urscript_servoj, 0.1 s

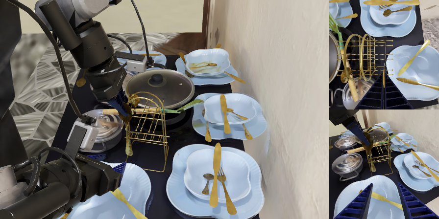R joints 10 -40 -8 -125 -93 63 -149, 309 -143 185, 40 82 -41, 90 -44 0, 51. L joints -84 39 -68 -125 61 95 -4, 324 7 200, 39 -8 -92, -18 -98 1, 4. Camera 416 -605 692, 1 78 -62, 100 -1 0
servoj([0.1794, -0.7022, -0.1403, -2.1800, -1.6247, 1.1012, -2.5975]) # right
rq_move(128) # right
servoj([-1.4705, 0.6764, -1.1847, -2.1890, 1.0637, 1.6603, -0.0775]) # left
rq_move(245) # left

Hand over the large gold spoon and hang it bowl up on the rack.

rq_move(127) # right
servoj([-1.4726, 0.6793, -1.2022, -2.1827, 1.0558, 1.6477, -0.0809]) # left
rq_move(255) # left
